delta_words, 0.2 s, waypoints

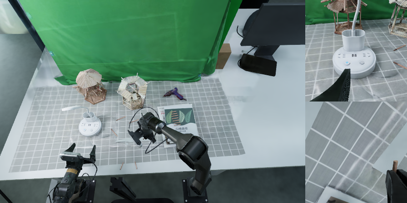R -17 947 363, -5 100 3, -62 -6 78, 3. L -332 885 281, 8 28 96, 100 1 -9, 100. Camera 1025, 2 84 54, 100 -2 0

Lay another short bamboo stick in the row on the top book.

R right 39 up 13 away 78 tipaway 2 cw 8 close 3 L right 0
